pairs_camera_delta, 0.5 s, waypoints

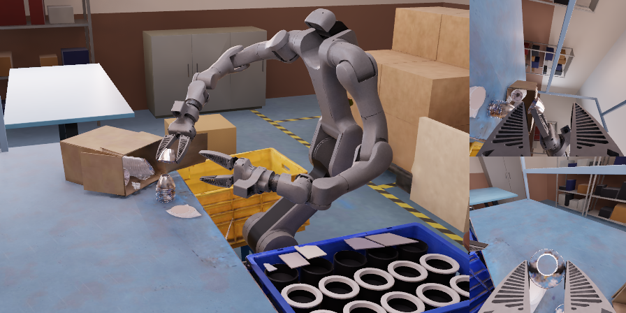R -235 7 1935, -29 77 -57, -93 -9 34, 69. L -101 31 1788, -91 -21 36, 1 -87 -49, 87. Camera 857, 0 -94 -34

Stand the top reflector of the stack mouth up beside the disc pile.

R: position x=+32 y=+2 z=-70 rotation rx=-19.2 ry=-8.2 rz=+3.8 grip=-5 | L: position x=-25 y=-4 z=+10 rotation rx=+15.6 ry=+2.3 rz=-3.6 grip=+1
